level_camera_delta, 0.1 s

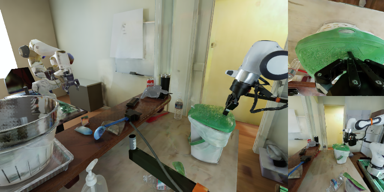R 409 321 651, -25 96 8, -39 -3 -92, 0. Camera 580, 0 34 94, 100 0 0

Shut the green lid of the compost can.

R500517508502502498500
